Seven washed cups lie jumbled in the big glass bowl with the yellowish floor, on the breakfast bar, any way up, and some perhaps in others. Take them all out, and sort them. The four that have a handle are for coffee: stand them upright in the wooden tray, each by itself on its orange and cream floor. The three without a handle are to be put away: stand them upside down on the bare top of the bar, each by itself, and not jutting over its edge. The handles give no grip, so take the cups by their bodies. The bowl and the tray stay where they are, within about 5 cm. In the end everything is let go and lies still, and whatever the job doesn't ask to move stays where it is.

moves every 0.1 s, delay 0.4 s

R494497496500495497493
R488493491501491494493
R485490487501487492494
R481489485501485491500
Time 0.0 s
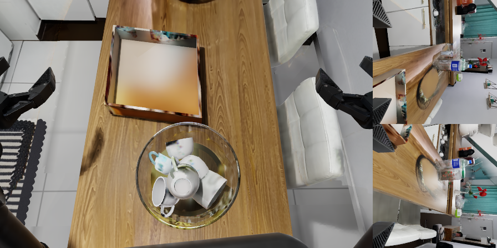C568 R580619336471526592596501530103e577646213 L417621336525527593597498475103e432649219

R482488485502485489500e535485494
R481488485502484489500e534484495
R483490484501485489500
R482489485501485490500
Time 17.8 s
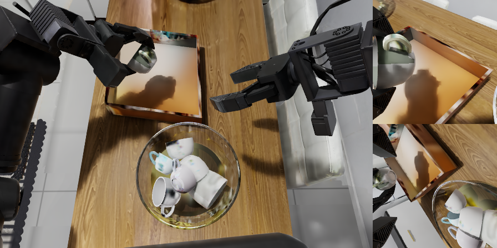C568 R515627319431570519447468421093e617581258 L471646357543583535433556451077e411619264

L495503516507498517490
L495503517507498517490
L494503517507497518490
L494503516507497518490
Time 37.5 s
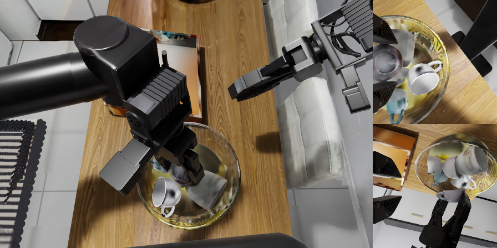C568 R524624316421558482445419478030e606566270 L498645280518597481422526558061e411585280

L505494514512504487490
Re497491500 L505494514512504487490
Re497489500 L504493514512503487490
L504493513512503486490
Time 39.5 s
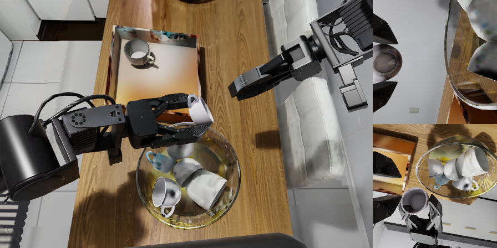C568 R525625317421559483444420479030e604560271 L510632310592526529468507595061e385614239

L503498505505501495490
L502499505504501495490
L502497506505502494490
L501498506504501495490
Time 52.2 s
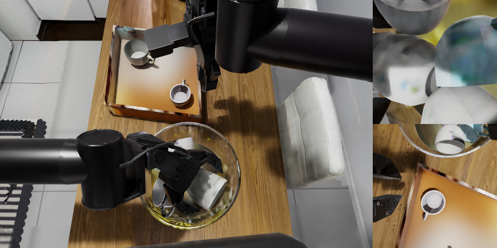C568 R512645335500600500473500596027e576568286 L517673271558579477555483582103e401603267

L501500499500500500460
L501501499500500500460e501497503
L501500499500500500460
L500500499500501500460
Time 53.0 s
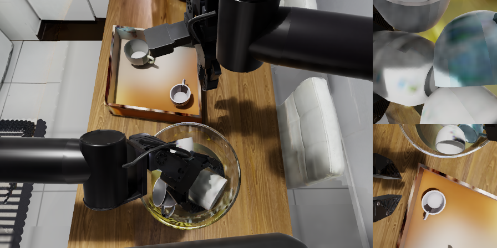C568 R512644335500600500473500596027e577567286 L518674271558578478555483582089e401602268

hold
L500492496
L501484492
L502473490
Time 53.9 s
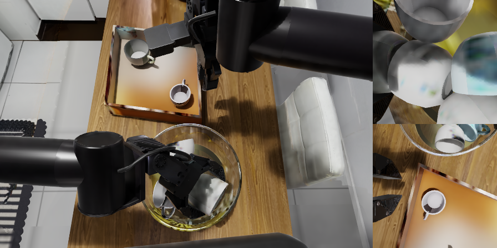C568 R512644335500600500473500596027e577567286 L517666266557579477554485582089e401599269

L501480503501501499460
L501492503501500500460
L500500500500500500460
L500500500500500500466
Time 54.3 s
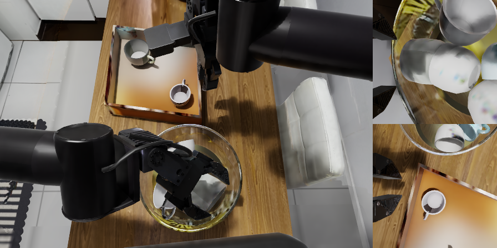C568 R512644335500600500473500596027e577567286 L518651266558578477555484582056e400595271

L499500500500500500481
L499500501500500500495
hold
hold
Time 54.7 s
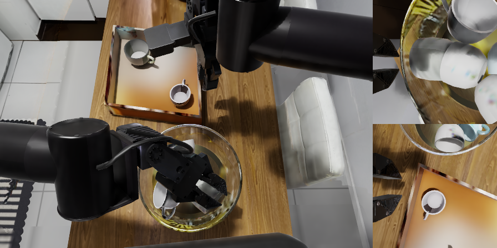C568 R512644335500600500473500596027e577567286 L518649266558578477555484582005e401593271

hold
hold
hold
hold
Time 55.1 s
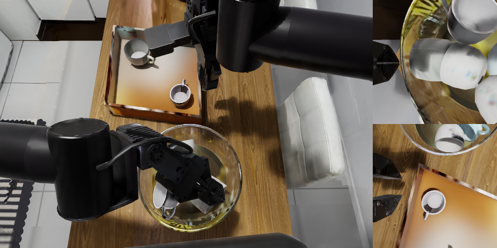C568 R512644335500600500473500596027e577567286 L518649266558578476555484582000e400593271

hold
L496507504497502502540
L491515507494505504540
L489518510494505505540
L491515509495504504540
L494511507496504503540
L495509505496503503540
L498505503498501502540
L498504503499501501528
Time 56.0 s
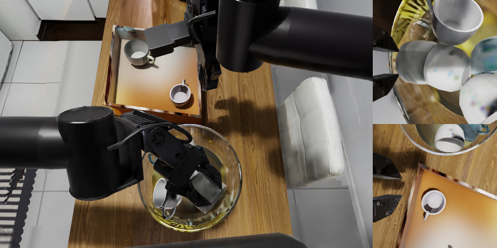C568 R512644335500600500473500596027e577567286 L514655269551579466562494578047e401594272

L497504502498502501516
L497506503498502502507
L498506503498502502500
L498505503498502501500
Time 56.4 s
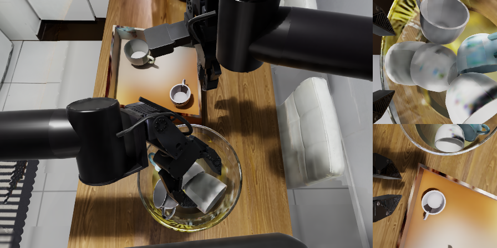C568 R512644335500600500473500596027e577567286 L512657270548579462564499577096e402594273

L498504502
L499502501
hold
hold
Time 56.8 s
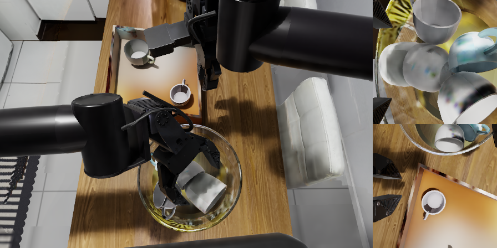C568 R512644335500600500473500596027e577567286 L511660272545579458566502575103e403594273

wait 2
L505509496499501501500
L509518493498501502500
L511520490
L510517491
L508514492
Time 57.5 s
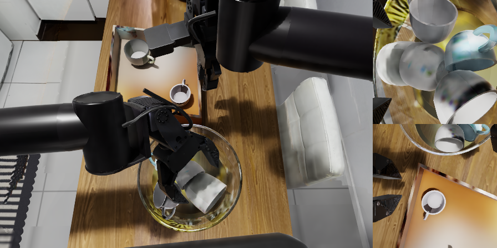C568 R512644335500600500473500596027e577567286 L511661272544579457567503575103e404595273

L506510494
L505508495
L504507496
L504506496
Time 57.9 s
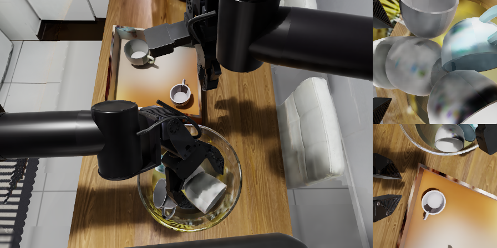C568 R512644335500600500473500596027e577567286 L515668269543579456567505574103e408598275

L504506496
L503505497
L503505497
L503505498
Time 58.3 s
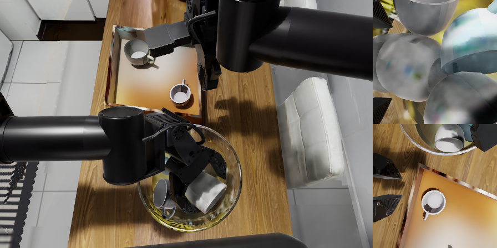C568 R512644335500600500473500596027e577567286 L516671267543579456567505574103e410600275

L502503498
L501501500
L501501500500500500460
L501501500500500500460
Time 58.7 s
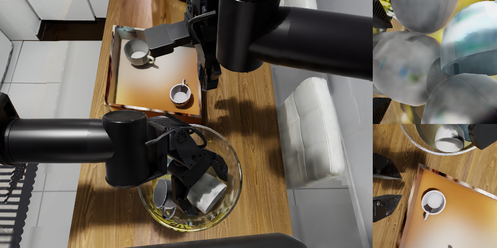C568 R512644335500600500473500596027e577567286 L517673266543579456567505574103e410601275

L501500500500500500460
L501500500500500500460
L501500500500500500460
L501500500500500500460
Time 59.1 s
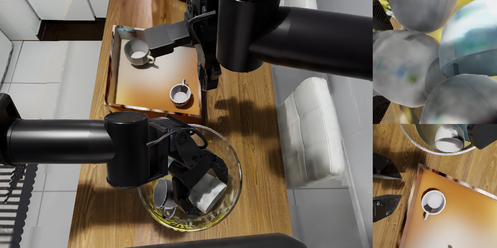C568 R512644335500600500473500596027e577567286 L517673266543579456567505574088e411601275

hold
hold
hold
hold
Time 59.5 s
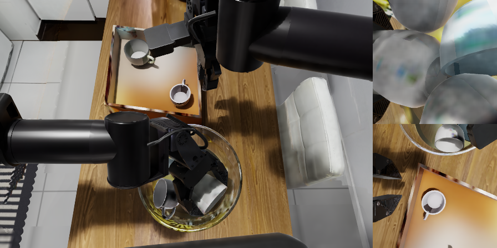C568 R512644335500600500473500596027e577567286 L518673265543579456567505574088e411601275

L502495499
L503491498
L505486496
L506484497
L505480498
L504475498
L502466500
L501459502
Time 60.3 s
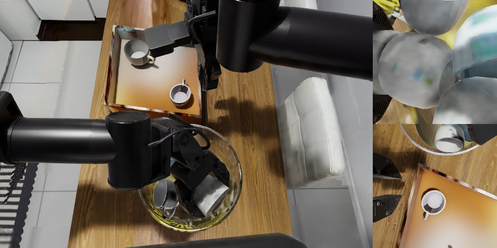C568 R512644335500600500473500596027e577567286 L518670264542579456566506574088e412600276

L500459504
L499462504
L499477503
L500491502
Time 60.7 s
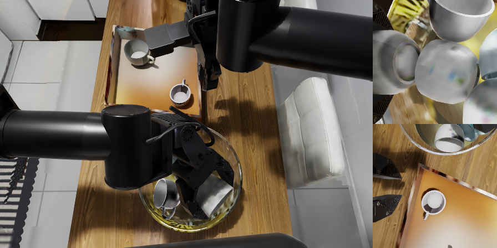C568 R512644335500600500473500596027e577567286 L519658263542579455567507574088e412596277

L499498500
L499498500
hold
hold
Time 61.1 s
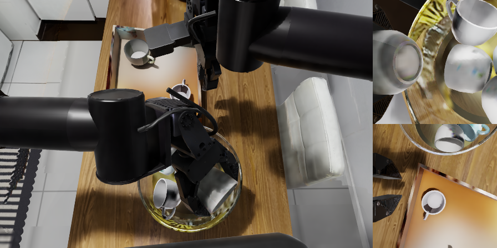C568 R512644335500600500473500596027e577567286 L519649264543579456567506574088e412591279

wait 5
L497498498496497502490
L494496496493493504490
L491495496491489505490
L490494494489487506490
L490494494489487507490
L490494495489487507490
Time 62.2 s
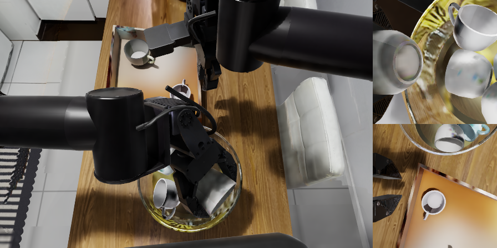C568 R512644335500600500473500596027e577567286 L517647263542578453563512577088e411591278

R500499495500495502540 L490494495489487507490
R499498491501490503540 L490494495489487507490
R499497487502486504540 L490494495489487507490
R499496484502483505540 L490495495489487507490e496497499
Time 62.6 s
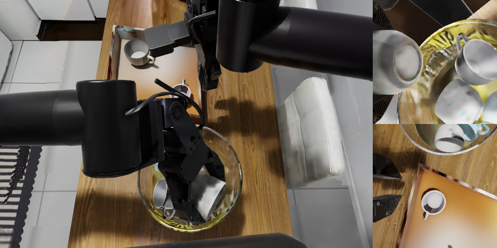C568 R512644335500600500473500596027e578567285 L513644260543575449546531583088e410593278

R500495483502483506530 L489496495490487508490e495492500
R499495484502484506518 L485498500491486510490
R499496483502483506507 L486498499491486510490
R499497483502483506500 L486499498491486510490e490479499
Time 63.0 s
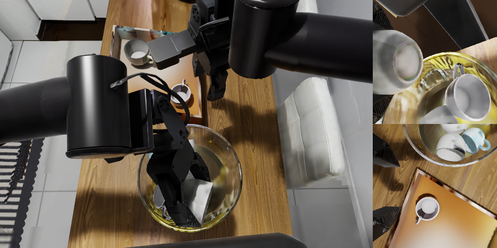C568 R511644329494600501455496589077e584567283 L508642257545570445526549583088e410594277

R500499482502483506500 L485500498491487511490e486468499
R499499482502483506500 L481502502492487513490
R500499482502483505500 L481502501492487513490
R499499483502483505500e515511491 L482502500492487512490
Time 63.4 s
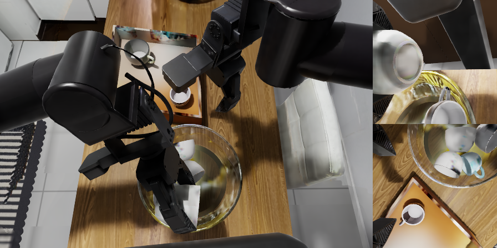C568 R510641322485599502435489575096e594568279 L503640254546569444502562578088e407590277

R499500483502483506500e513513491 L481502500493488512490e490471495
R499501481501483506500 L481502499493488513490e491470495
R499501482501484505500 L480502499493488514490
R499501483502484506500 L480502499492488513490
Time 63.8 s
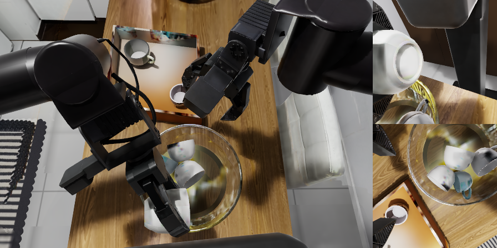C568 R510640315477597501419480555096e601570274 L496640253544570444477569568088e403579276

R499503483502483506500 L480503499492488513490
R500505484502483505500 L480502498492489514490
R500507484502484505500 L479502498491489514490
R500509484501484506500 L479502498491489514490
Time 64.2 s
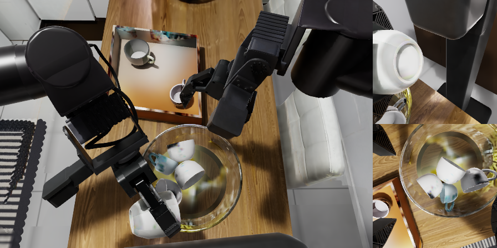C568 R509640307469595497410472532096e605573271 L489640252541571443454570554088e400570274

R500512484501484506500 L479502497492490514490
R500514484501484505500 L479501497492490514490
R500515482501483505500e497517501 L479501496491491513490
R499517482501483505500e495518502 L478502496491491514490
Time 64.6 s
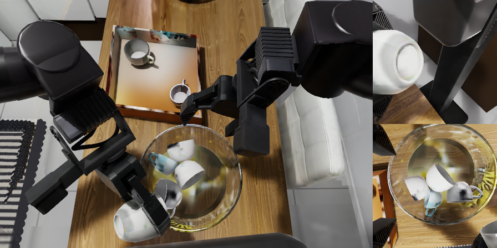C568 R508642300463593491407464506096e606576270 L482640251537571440433565536088e398563271

R497518482501484506500 L478505497491490514490
R498519483501484506500 L478507497491490513490
R499518483501484505500 L478510497490491513490
R498517484501485504500 L478512497489491513490
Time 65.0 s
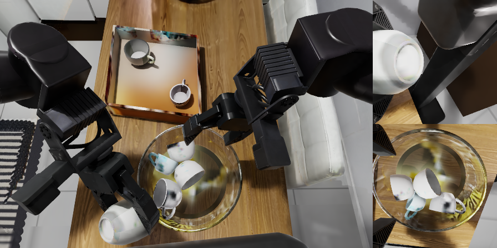C568 R508648293459590484412457482096e605580270 L474640249532570436417554517088e398557270

R497514486501487504500 L478516497489490513490
R498512488501490504500 L478519497489490513490
R499506494500495502500 L478522496488490512490
R499502498 L477525496487491512490e500521506
